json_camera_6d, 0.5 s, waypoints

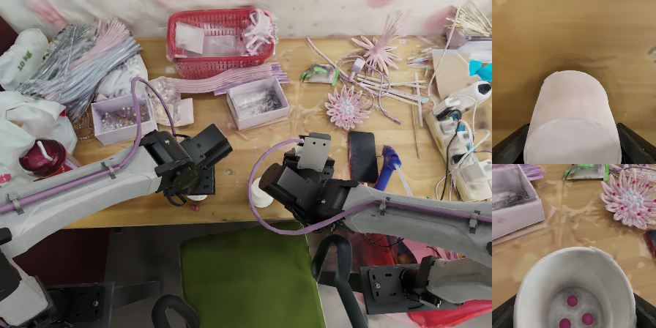R 143 -23 660, 16 -59 79, 99 15 -8, 56. L -125 47 661, -4 20 98, 100 -4 5, 58. Camera 707, 3 -35 -94
{"right": {"position": [0.143, -0.023, 0.660], "rotation": [0.072, -0.794, -0.604, 0.985, 0.151, -0.081], "gripper": 0.056}, "left": {"position": [-0.125, 0.047, 0.661], "rotation": [-0.045, -0.979, 0.198, 0.998, -0.036, 0.050], "gripper": 0.058}}

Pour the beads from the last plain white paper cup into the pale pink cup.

{"right": {"position": [0.112, 0.020, 0.593], "rotation": [0.086, -0.765, -0.638, 0.981, 0.176, -0.079], "gripper": 0.050}, "left": {"position": [-0.125, 0.048, 0.661], "rotation": [-0.045, -0.979, 0.197, 0.998, -0.036, 0.051], "gripper": 0.051}}
